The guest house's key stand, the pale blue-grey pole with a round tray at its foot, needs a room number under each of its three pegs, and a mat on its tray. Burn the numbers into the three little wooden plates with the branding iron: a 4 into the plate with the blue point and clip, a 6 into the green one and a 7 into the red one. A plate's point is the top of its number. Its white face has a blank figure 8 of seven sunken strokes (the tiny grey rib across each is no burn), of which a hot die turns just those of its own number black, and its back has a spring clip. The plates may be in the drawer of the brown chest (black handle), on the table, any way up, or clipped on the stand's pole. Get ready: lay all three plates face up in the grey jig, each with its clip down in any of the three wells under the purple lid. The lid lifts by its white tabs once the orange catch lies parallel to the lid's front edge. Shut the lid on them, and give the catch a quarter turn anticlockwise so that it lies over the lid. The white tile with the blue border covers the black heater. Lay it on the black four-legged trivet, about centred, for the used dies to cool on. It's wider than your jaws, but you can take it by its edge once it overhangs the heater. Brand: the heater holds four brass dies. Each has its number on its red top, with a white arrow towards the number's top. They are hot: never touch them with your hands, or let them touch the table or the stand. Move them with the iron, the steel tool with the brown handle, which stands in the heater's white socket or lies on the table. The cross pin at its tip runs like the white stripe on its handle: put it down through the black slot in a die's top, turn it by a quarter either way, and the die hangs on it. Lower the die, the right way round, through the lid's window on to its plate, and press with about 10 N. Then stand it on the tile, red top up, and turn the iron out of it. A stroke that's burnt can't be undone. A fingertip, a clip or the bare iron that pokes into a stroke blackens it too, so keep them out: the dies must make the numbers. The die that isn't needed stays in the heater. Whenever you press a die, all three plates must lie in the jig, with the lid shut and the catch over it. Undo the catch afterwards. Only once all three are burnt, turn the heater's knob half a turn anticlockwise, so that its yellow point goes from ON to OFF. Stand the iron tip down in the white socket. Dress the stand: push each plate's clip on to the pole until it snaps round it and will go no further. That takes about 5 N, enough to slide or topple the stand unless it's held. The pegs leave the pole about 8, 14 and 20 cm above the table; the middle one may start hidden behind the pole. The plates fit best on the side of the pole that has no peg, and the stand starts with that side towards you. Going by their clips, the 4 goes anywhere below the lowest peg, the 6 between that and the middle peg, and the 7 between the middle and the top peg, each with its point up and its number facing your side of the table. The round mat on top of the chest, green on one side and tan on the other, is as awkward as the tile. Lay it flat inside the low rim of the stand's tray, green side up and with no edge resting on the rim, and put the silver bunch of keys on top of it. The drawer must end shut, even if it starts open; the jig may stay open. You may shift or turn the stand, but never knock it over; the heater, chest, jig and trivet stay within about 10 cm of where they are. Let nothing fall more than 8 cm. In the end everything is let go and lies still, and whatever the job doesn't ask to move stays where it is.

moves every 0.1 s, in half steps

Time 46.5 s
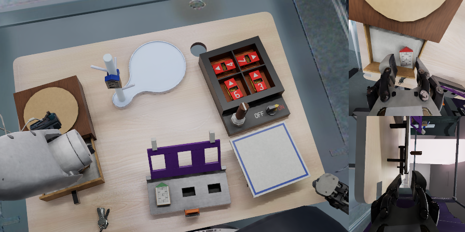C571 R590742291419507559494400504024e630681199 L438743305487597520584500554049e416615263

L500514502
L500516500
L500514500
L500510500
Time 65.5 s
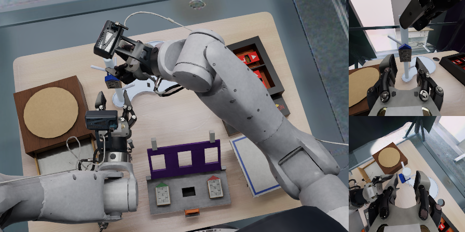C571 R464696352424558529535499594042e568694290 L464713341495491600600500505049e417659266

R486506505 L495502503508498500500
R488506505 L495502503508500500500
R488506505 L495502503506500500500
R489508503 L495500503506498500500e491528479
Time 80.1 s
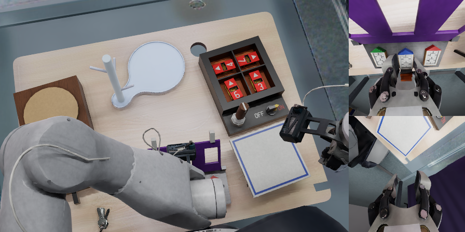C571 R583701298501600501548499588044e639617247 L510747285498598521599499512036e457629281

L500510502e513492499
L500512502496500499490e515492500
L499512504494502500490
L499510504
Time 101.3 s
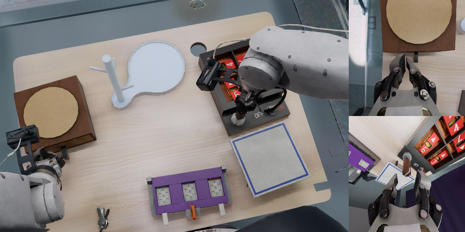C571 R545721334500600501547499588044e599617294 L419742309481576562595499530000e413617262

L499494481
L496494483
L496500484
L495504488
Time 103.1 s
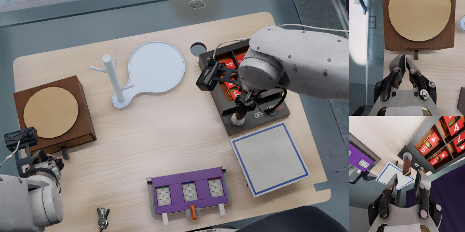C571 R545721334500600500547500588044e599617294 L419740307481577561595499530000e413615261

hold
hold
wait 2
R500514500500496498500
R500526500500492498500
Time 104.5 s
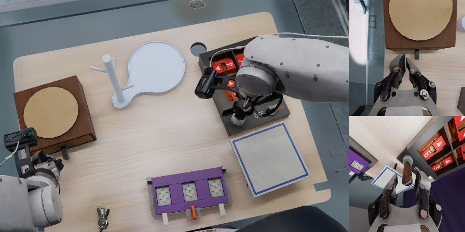C571 R545729334500600500542500591044e597621297 L419740306481577561595500531000e413615261

R502506500500500498460
R501502502500500500469e506506501
R503502503500502500475e508508500
R503502503500502500475
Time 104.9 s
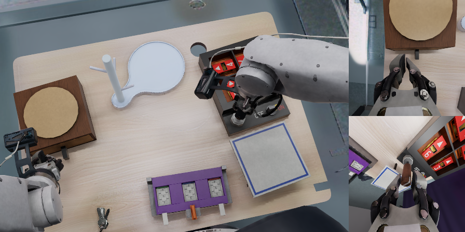C571 R545730333500600500542500591026e598622297 L419740306481577561595500531000e413615261

R501502502502500500475
R501502502
R503502503
R503502503
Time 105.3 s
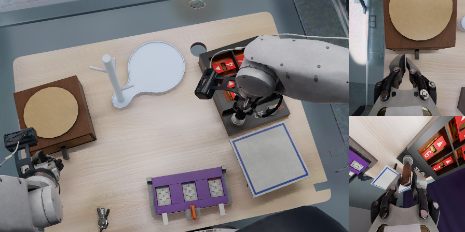C571 R545730333500600500542500591026e598622297 L419740306481577561595500531000e413615261

R501502502
R501502502
R501502502
R501502502
R501502502
R501502502
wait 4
R501488502
R502474500
R501450502
R500434502
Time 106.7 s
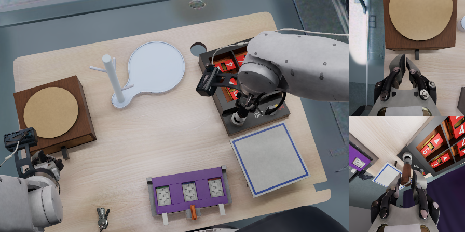C571 R546723334501600500542500591026e599620295 L419740306481577561595500531000e413615261

R499436518
R504446534
R508466556500502500490e500514506
R511480569498504501490e492524515
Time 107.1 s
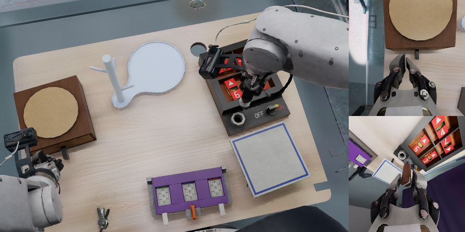C571 R547714342501600500542500591026e600618294 L419740306481577561595500531000e413615261

R510490558
R512494559
R510498565
R515500572500504502490
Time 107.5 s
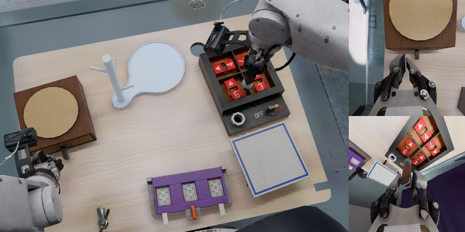C571 R550714354500600499543501590026e596622298 L419740306481577561595500531000e413615261

R507500545
R507498545
R508498558498500501490
R513498569
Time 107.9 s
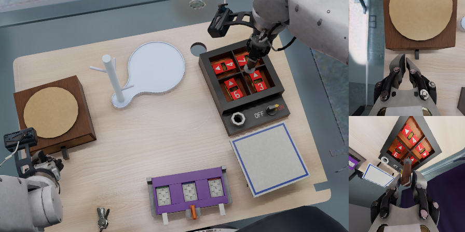C571 R552713365499600498544502590026e590628301 L419740306481577561595500531000e413615261

R509500546
R507502539500504500490
R505502538
R507502539
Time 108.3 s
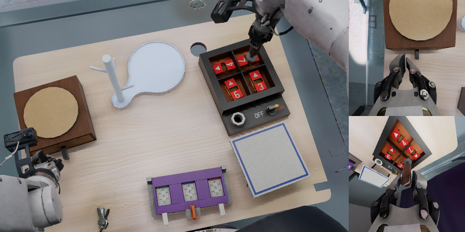C571 R554714374499600498545502589026e583634304 L419740306481577561595500531000e413615261

R504502532
R504502526500502502490
R501502519
R501506511
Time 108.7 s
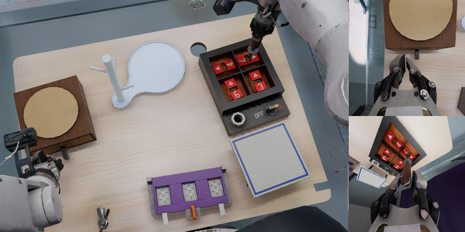C571 R555714378499600498546503589026e577640305 L419740306481577561595500531000e413615261

R497512505
R497514503e481514501
R497514503
R505512503
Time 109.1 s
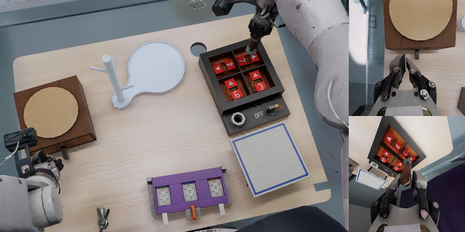C571 R555717379498600498546503589026e574642306 L419740306481577561595500531000e413615261

R502506500
hold
hold
hold
R500502498500496502490
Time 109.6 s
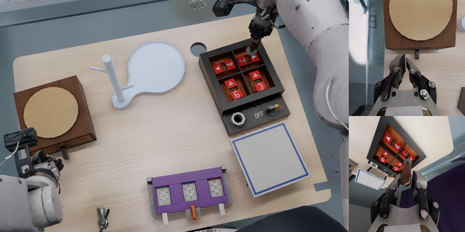C571 R555718379498600497546503589026e574643306 L419740306481577561595500531000e413615261

R500504498500494502490
R503508497
R502512499500496502490
R502514499
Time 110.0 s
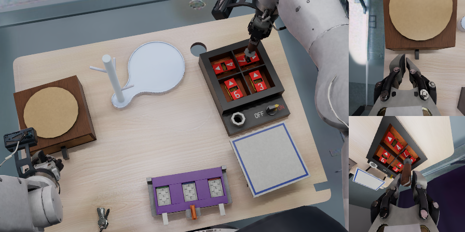C571 R555719379497600497543504590026e575643306 L419740306481577561595500531000e413615261

R504516499
R502512499
R502510499
R502512500
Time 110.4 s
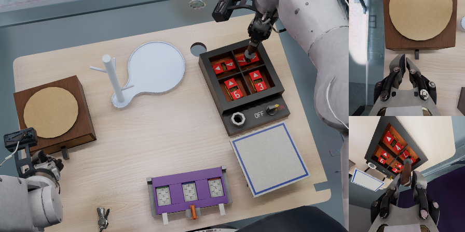C571 R555722379497600497543504590026e575644306 L419740306481577561595500531000e413615261

R502508500
hold
hold
hold
R500500500500516498490
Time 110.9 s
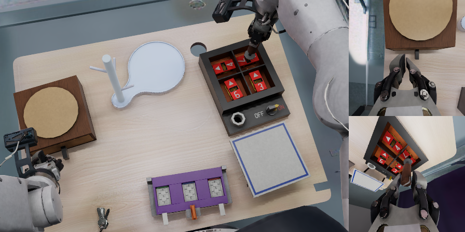C571 R555722379497600497543504590026e575645306 L419740306481577561595500531000e413615261

R500500500500532500490
R500500498500538500490
R502500499500538500490
R499500496500538500490
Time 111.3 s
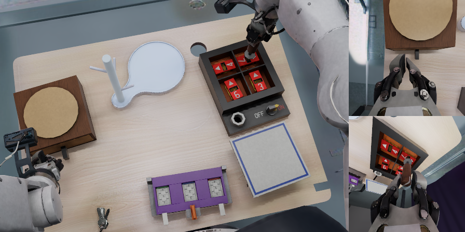C571 R555722379497600499567503574026e576643306 L419740306481577561595500531000e413615261

R501500496500538502490
R501500496498538501490
R500500498498538501490
R498500500500538500490
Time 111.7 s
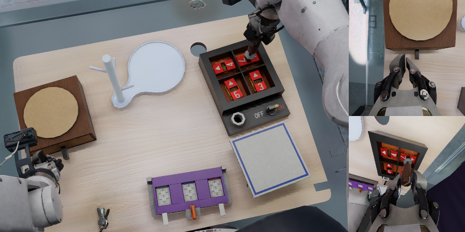C571 R555722379496600500586503552026e578642306 L419740306481577561595500531000e413615261

R499500498500538500490
R499500498500536502490
R499500498500536502490
R499500498500538502490
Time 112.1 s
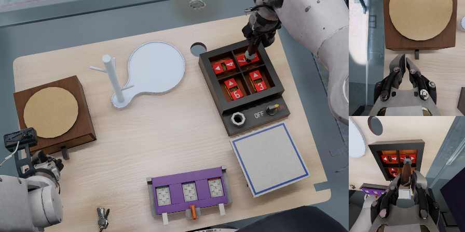C571 R555722379496600501597503526026e580641305 L419740306481577561595500531000e413615261

R499500498500538500490
R499500498500538500490
R499500498500538502490
R498500500500538502490
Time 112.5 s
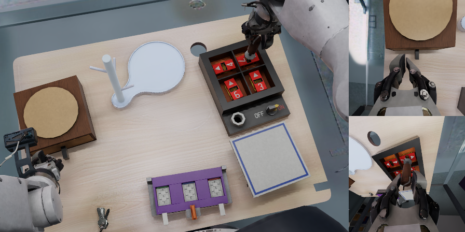C571 R555722379497600502600503497026e581640305 L419740306481577561595500531000e413615261

R498500500500538502490
R496500499500538502490
R497500497500538502490
R497500497500536502490
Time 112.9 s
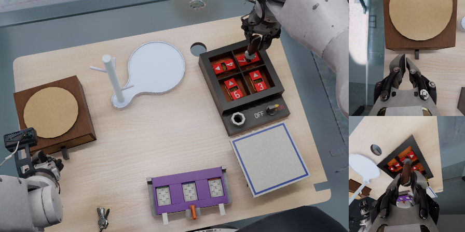C571 R555722379497600503596503472026e582640305 L419740306481577561595500531000e413615261

R499500498500536502490
R497500497500522502490
R496498499
hold
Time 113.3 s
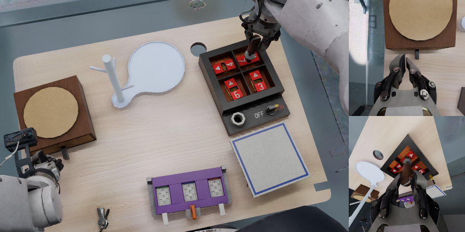C571 R555722379498600504590504457026e583640305 L419740306481577561595500531000e413615261

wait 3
R498498500500502498490
R500496500
R498494500
R500492502
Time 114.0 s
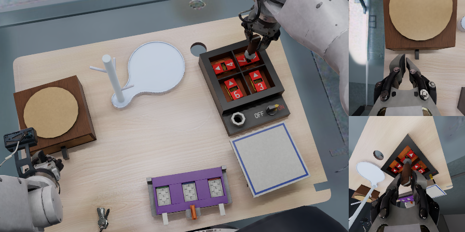C571 R555722379498600504590503456026e583639305 L419740306481577561595500531000e413615261

R500490500
R500488500
R502486500
R504486501e492482498
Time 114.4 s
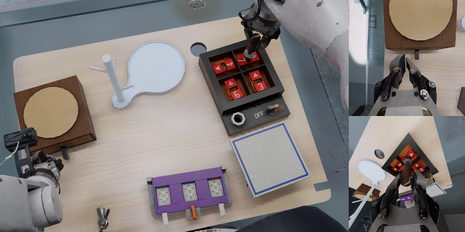C571 R554720378497600503590504456026e583638305 L419740306481577561595500531000e413615261

R504490501e492484498
R507494504
R503498503
hold
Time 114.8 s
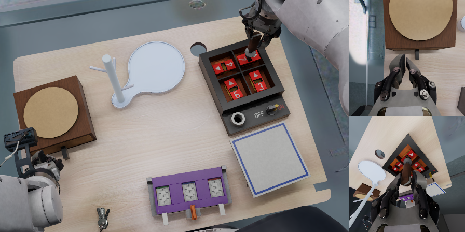C571 R555719379498600504590503456026e582636305 L419740306481577561595500531000e413615261

hold
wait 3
R499470496
R498442493500498498490
R492442473502486499490
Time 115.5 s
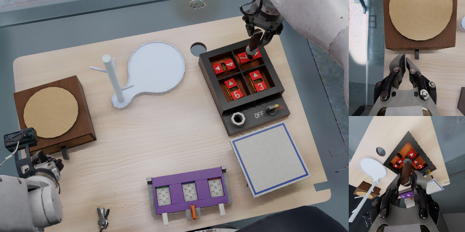C571 R554712377499600504591503458026e584632303 L419740306481577561595500531000e413615261

R488458449502476499490
R483474444498476500490
R479474445500474500490
R481476437500472500490
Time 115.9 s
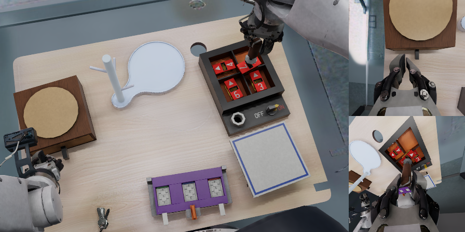C571 R551707366499600503597502475026e591623299 L419740306481577561595500531000e413615261

R480478439500474502490
R480482441500474502490
R479484435500472500490e519460474
R480486439500474500490e515462475
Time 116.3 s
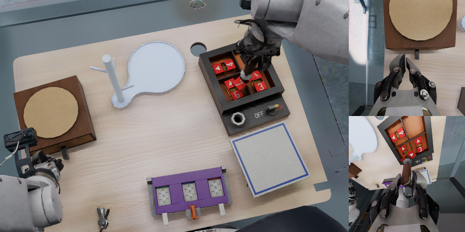C571 R547704353498600502600502494026e596616294 L419740306481577561595500531000e413615261

R485490438500474498490
R484494434500472500490
R483496438500474500490
R481496437502474500490
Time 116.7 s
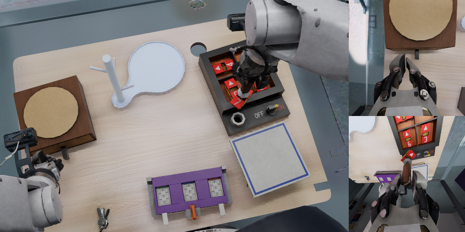C571 R544703341498600502599502512026e600611291 L419740306481577561595500531000e413615261

R478496432502472500490
R479496437500474502490
R478494439500472502490
R478494434502470500490
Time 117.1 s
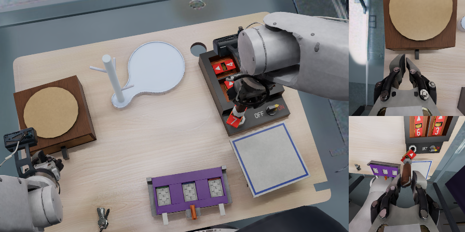C571 R540703328498600501595502531026e602609287 L419740306481577561595500531000e413615261

R479496437502474500490
R479498437500474500490
R478500434500470500490
R479500437500472502490
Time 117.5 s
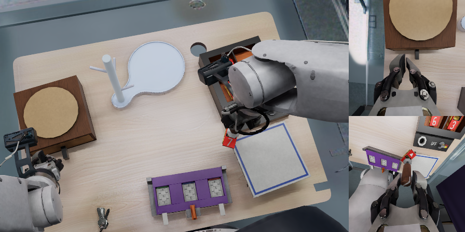C571 R537703316497600501588502547026e603607286 L419740306481577561595500531000e413615261

R481504437501474502490
R479508435502472500490
R481508437500472500490e503508505
R480512439502472500490e501512511
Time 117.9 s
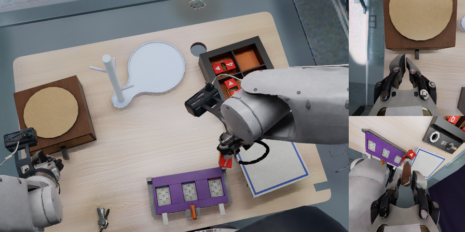C571 R533704302497600501576502565026e603606285 L419740306481577561595500531000e413615261

R478516434500472502490
R481516435500474502490
R484518449500478502490
R488518460500482500490
